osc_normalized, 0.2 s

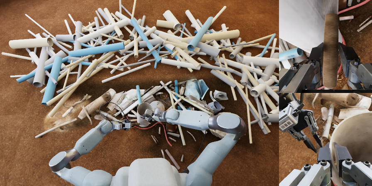R 450 1 408, 25 68 -69, 94 -34 0, 8. L 433 58 269, 23 -73 -65, -94 1 -35, 22. Camera 72 42 1576, 45 -3 -89, -5 -100 1

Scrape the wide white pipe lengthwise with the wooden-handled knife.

[0.000, 0.000, 0.000, 0.000, 0.000, 0.000, 1.00, 0.042, -0.021, -0.054, 0.000, 0.000, 0.000, 1.00]
